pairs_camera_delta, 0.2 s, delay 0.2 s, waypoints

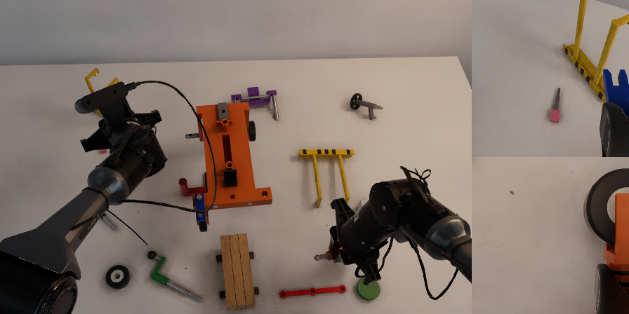R 184 171 763, -17 51 84, 30 84 -45, 15. L -232 -67 819, -42 -27 87, 86 -41 30, 14. Camera 813, 0 -54 -84

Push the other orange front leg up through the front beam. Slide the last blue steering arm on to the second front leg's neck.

R: position x=-17 y=-7 z=-11 rotation rx=-1.9 ry=-8.0 rz=+8.4 grip=-15 | L: position x=+45 y=+18 z=-41 rotation rx=-0.4 ry=-0.6 rz=+1.0 grip=-14
